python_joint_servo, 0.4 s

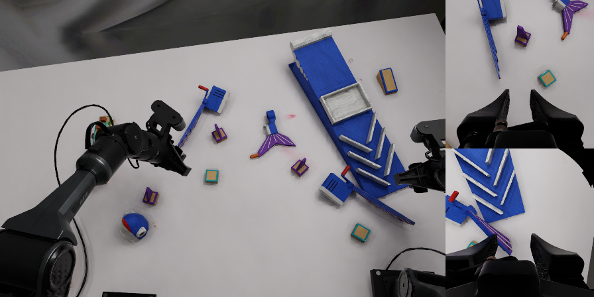R joints -18 67 -42 1 59 -17, 203 -356 140, 16 -3 -99, -1 -100 3, 48. L joints -10 98 -59 -19 40 41, 339 157 107, 26 -29 -92, -71 -70 2, 29. Camera -4 -1 843, 42 6 -91, -8 -99 -10
right.servo_j([-0.312, 1.169, -0.740, 0.011, 1.033, -0.301])
right.gripper.move(0.048)
left.servo_j([-0.171, 1.716, -1.035, -0.333, 0.694, 0.719])
left.gripper.move(0.029)

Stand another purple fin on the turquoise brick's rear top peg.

left.servo_j([-0.120, 1.562, -0.877, -0.204, 0.706, 0.473])
left.gripper.move(0.028)
